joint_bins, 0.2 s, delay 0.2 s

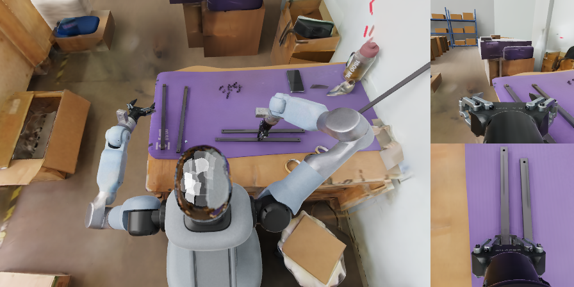R joints -106 -46 51 97 57 -17 -49, 447 -271 15, -2 17 -98, 100 -6 -3, 21. L joints 47 -44 -29 -101 -46 35 7, 656 331 119, 92 -26 -30, -27 -96 0, 103. Camera -147 -27 1111, 46 -1 -89, -4 -100 -1

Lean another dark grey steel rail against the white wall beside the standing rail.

131 128 128 128 128 127 125 0 128 128 128 128 128 128 128 255
